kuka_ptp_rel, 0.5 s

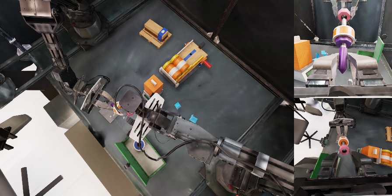R joints 20 -10 28 -3 28 6, -142 -52 207, -19 65 -74, 96 27 -1, 30. L joints -46 34 32 114 85 -158, -168 31 116, 33 -94 10, -94 -33 0, 14. Camera -187 -190 793, 19 22 -96, 74 -67 -1

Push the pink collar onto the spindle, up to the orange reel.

R: PTP_REL {A1 0.18, A2 0.95, A3 -0.16, A4 -0.36, A5 -0.77, A6 0.48}
R: GRIP(0.0)
L: GRIP(0.0)
